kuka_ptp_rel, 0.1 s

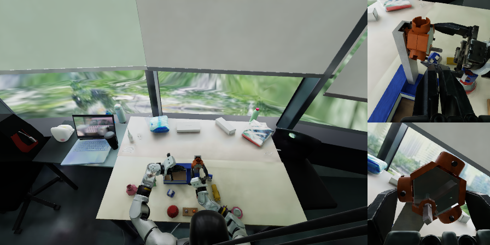R joints -45 -17 49 8 4 14 -41, 406 9 159, 95 19 23, 5 -87 50, 67. L joints -65 59 -32 25 -49 24 -65, 371 94 208, 31 -89 -35, -95 -32 0, 0. Camera -73 66 1016, 70 4 -71, 6 -100 0

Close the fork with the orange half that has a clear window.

R: GRIP(26.5)
L: PTP_REL {A1 -0.45, A2 -1.77, A3 -0.53, A4 -0.40, A5 0.26, A6 0.41, A7 1.88}
